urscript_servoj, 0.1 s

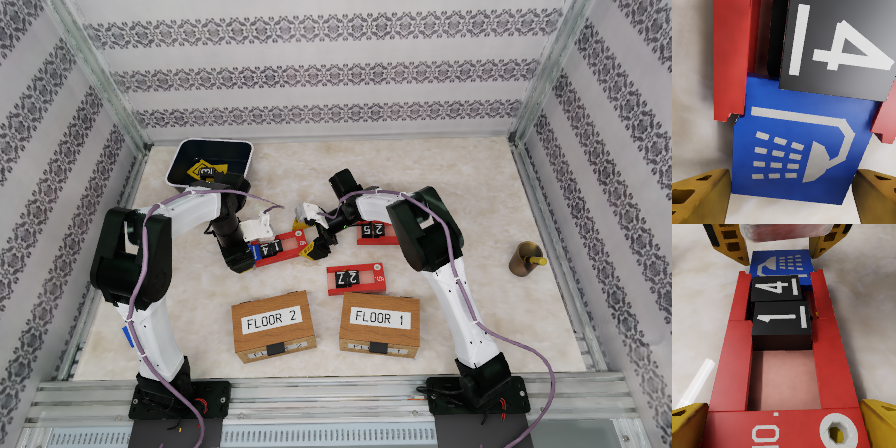R joints 29 141 97 -20 -62 -60, 375 71 16, -24 87 -43, 96 27 0, 70. L joints -15 110 73 -52 1 51, 332 220 21, 1 0 -100, -90 -43 -1, 58. Camera -167 -41 893, 56 2 -83, -1 -100 -3
servoj([0.5110, 2.4684, 1.7006, -0.3519, -1.0757, -1.0544]) # right
rq_move(63) # right
servoj([-0.2625, 1.9193, 1.2698, -0.9113, 0.0148, 0.8868]) # left
rq_move(97) # left

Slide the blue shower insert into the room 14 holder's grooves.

rq_move(94) # right
servoj([-0.2942, 1.9407, 1.3005, -0.9252, -0.0023, 0.8569]) # left
rq_move(126) # left
